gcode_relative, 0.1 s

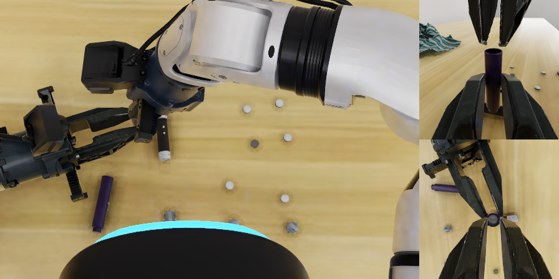R 260 61 108, 1 37 -93, 100 -6 -1, 10. L 257 70 69, 33 -95 0, -95 -33 1, 12. Camera 0 1 842, 30 -1 -95, 1 -100 1

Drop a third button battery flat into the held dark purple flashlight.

T1 G91 G1 X0.0 Y0.0 Z0.0 A0.0 B0.0 C0.0 S22.8
T2 G91 G1 X0.0 Y0.0 Z0.0 A0.0 B0.0 C0.0 S0.0
